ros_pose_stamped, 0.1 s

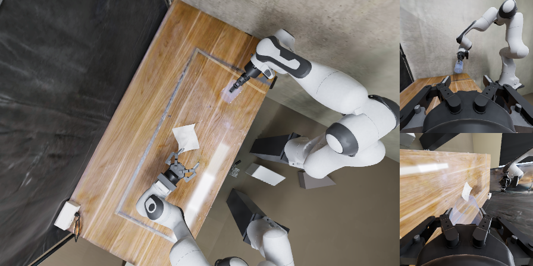R 477 -352 241, 29 75 -59, 19 56 81, 67. L 523 27 284, -29 -96 1, -96 29 -1, 85. Camera 502 -31 1392, 3 -5 -100, -90 -43 0
right_pose: {position: {x: 0.4770, y: -0.3517, z: 0.2406}, orientation: {x: 0.153, y: 0.879, z: 0.442, w: 0.091}}
right_gripper: {position: 0.0670}
left_pose: {position: {x: 0.5232, y: 0.0268, z: 0.2843}, orientation: {x: 0.417, y: -0.565, z: 0.426, w: 0.571}}
left_gripper: {position: 0.0848}

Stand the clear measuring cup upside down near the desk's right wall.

right_pose: {position: {x: 0.4770, y: -0.4047, z: 0.2191}, orientation: {x: 0.161, y: 0.914, z: 0.366, w: 0.065}}
right_gripper: {position: 0.0270}
left_pose: {position: {x: 0.5267, y: 0.0284, z: 0.2825}, orientation: {x: 0.415, y: -0.573, z: 0.418, w: 0.571}}
left_gripper: {position: 0.0850}
